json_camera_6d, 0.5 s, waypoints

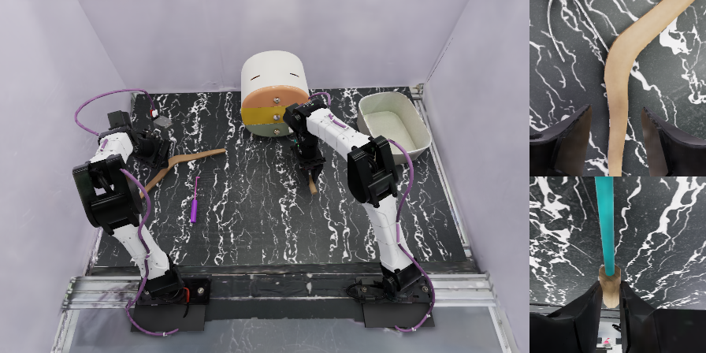R 144 8 1024, 7 61 79, 97 -23 9, 17. L -346 -53 1072, 32 0 95, 86 43 -29, 48. Camera 951, -3 -50 -86
{"right": {"position": [0.144, 0.008, 1.024], "rotation": [-0.234, -0.756, 0.611, 0.970, -0.225, 0.093], "gripper": 0.017}, "left": {"position": [-0.346, -0.053, 1.072], "rotation": [0.407, -0.903, -0.138, 0.856, 0.430, -0.287], "gripper": 0.048}}

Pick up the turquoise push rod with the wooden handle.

{"right": {"position": [0.131, 0.024, 1.047], "rotation": [-0.139, -0.747, 0.650, 0.988, -0.147, 0.043], "gripper": 0.000}, "left": {"position": [-0.346, -0.053, 1.072], "rotation": [0.407, -0.903, -0.138, 0.856, 0.429, -0.288], "gripper": 0.049}}
